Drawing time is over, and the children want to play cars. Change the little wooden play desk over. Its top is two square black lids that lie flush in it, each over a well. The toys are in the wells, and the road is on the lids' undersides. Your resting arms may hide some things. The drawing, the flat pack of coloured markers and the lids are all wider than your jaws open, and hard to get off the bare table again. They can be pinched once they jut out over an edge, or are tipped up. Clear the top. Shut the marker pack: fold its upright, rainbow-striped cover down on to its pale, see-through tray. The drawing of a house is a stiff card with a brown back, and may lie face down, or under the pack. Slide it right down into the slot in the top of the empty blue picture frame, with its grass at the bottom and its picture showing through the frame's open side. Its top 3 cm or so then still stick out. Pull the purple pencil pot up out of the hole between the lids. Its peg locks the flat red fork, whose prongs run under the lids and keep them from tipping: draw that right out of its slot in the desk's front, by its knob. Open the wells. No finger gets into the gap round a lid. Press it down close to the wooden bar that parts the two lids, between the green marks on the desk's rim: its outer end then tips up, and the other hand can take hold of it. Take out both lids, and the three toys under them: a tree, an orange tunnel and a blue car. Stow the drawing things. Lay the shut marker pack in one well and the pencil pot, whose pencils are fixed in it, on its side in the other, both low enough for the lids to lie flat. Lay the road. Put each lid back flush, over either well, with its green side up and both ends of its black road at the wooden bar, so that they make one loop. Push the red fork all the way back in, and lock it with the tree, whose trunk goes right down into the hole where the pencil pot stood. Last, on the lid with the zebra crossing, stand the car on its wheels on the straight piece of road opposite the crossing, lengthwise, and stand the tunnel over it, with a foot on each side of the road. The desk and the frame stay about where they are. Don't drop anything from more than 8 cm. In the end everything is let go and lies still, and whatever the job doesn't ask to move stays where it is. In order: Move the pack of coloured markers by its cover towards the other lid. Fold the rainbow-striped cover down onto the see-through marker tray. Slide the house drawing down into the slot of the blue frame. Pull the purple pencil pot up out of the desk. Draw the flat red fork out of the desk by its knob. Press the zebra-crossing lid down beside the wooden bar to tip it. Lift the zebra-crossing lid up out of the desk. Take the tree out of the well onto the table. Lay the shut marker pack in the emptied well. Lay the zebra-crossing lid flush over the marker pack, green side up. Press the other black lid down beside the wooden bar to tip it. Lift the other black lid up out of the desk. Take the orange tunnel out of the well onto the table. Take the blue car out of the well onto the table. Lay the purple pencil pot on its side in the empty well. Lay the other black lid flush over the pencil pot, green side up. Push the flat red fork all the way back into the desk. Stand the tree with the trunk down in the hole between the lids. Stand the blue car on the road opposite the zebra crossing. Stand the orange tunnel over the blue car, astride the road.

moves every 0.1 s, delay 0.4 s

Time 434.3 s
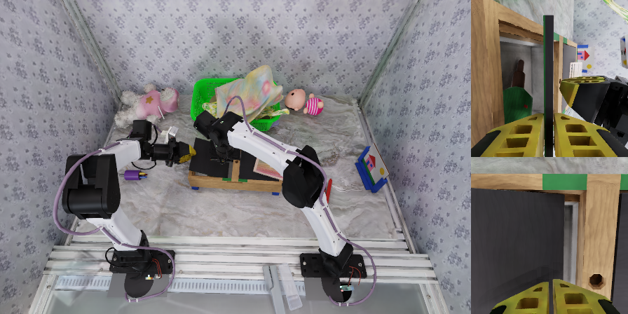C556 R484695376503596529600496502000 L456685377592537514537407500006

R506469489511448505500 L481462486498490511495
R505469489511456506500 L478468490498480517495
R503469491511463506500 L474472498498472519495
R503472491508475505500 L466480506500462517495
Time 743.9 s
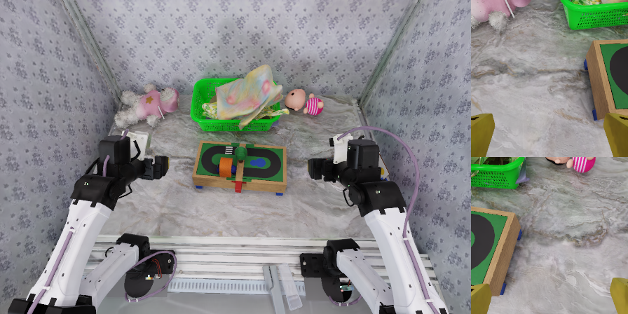C556 R561665355497563578599495509084 L430663356511569572599497488081

L501498500
L501498500
hold
L501498500
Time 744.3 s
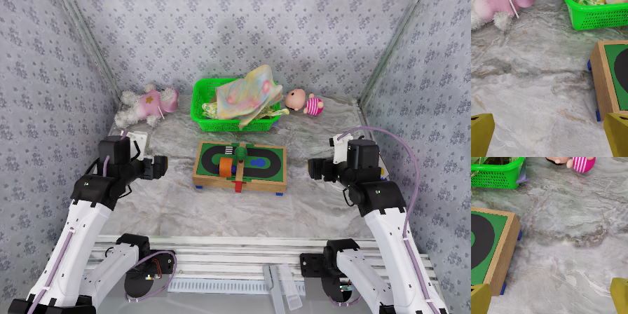C556 R561665355497563578599495509084 L429663356509568572599498489081

hold
L501498500
L501498500
L501498500
L501498500
L501498500
L500498500
L500498501
hold
L501498501
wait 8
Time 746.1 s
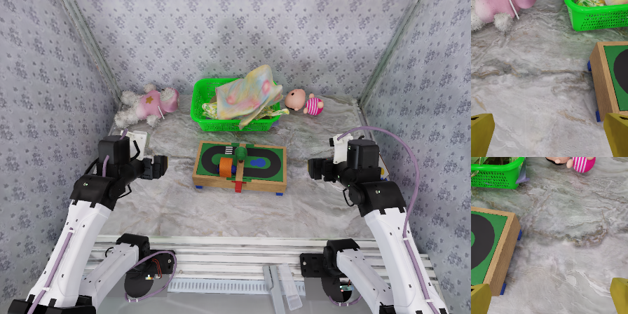C556 R561665355497563578599495509084 L429663356509568573599498489081

hold
hold
hold
hold
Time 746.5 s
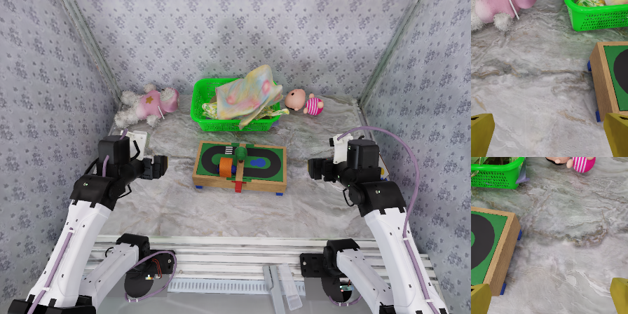C556 R561665355497563578599495509084 L429663356509568573599498489081

hold
hold
hold
hold
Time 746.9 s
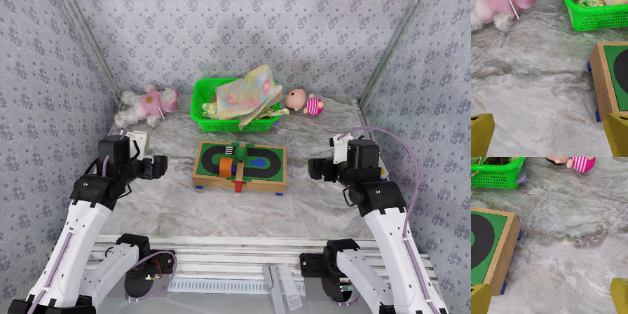C556 R561665355497563578599495509084 L429663356509568573599498489081

done
